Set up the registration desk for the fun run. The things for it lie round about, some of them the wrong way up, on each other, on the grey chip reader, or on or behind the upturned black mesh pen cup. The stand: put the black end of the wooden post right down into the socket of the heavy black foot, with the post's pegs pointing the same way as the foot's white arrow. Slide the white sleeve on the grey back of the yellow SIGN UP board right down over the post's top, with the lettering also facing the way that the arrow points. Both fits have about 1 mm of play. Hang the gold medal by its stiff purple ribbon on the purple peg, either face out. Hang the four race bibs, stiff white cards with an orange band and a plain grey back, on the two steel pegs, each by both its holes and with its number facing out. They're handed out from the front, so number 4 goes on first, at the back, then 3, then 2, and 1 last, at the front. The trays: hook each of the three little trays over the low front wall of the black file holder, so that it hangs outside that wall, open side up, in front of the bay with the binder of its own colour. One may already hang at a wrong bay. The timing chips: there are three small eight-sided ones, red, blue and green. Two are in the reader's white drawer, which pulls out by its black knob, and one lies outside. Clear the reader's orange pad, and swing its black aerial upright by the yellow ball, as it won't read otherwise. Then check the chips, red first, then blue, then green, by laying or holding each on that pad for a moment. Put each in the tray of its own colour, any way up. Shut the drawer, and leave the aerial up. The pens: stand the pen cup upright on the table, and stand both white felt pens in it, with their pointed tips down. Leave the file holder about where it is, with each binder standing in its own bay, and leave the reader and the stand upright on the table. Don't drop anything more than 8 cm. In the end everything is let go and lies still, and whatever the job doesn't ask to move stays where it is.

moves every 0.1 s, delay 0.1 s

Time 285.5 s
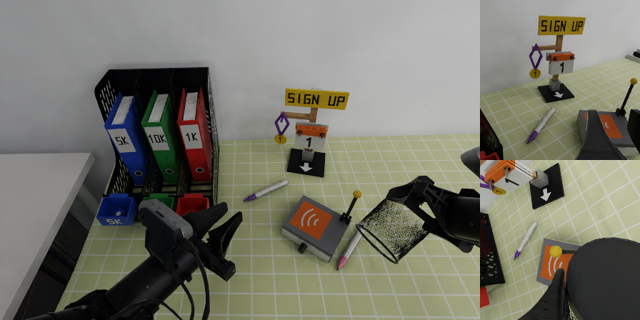C548 R566605311471575560572558463084 L493597308565513575576488436026

R457482503494507543490 L501498503
R452475516492502542490 L501498503
R448473525490497540490 L501498503
R439478535489490534490 L500498503
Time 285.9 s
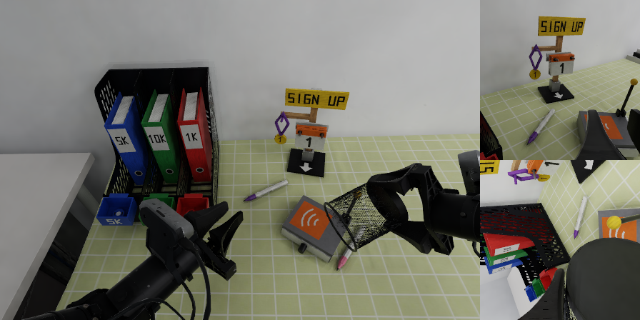C548 R552599313443558558536581454084 L493597308565513575576488436026

R432484540489484528490 L500499502
R427495539489481522490
R425504536488480519490
R425513527489481517490
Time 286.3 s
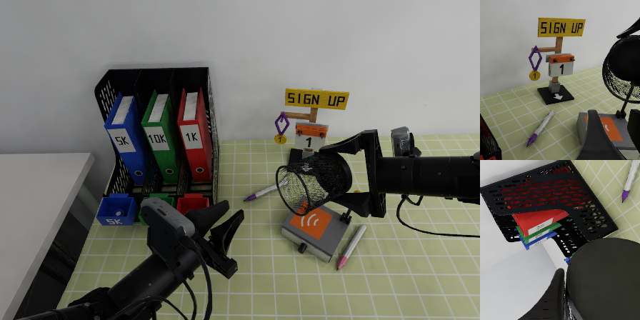C548 R527597329418543537519582446084 L494597308565512575576488436026

R427518520489482516490
R441517512491486512490
R454513506493489510490
R470506502496493507490
